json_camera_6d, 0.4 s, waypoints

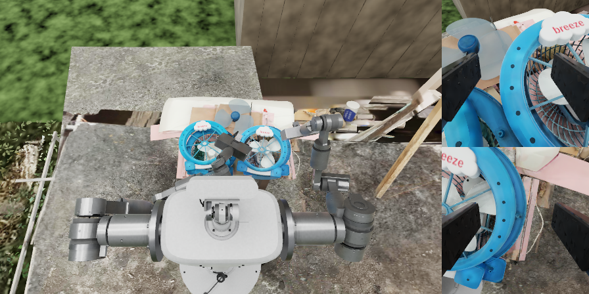R 357 -54 1333, -3 11 99, 98 -19 5, 64. L 113 -52 1388, 40 -39 83, 86 47 -20, 63. Camera 1410, 1 -46 -89
{"right": {"position": [0.357, -0.054, 1.333], "rotation": [-0.193, -0.976, 0.103, 0.981, -0.189, 0.049], "gripper": 0.064}, "left": {"position": [0.113, -0.052, 1.388], "rotation": [0.316, -0.791, -0.524, 0.859, 0.473, -0.197], "gripper": 0.063}}

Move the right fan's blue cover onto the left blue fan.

{"right": {"position": [0.343, -0.044, 1.390], "rotation": [-0.236, -0.968, 0.091, 0.972, -0.233, 0.044], "gripper": 0.062}, "left": {"position": [0.115, -0.054, 1.393], "rotation": [0.316, -0.791, -0.524, 0.859, 0.473, -0.197], "gripper": 0.062}}
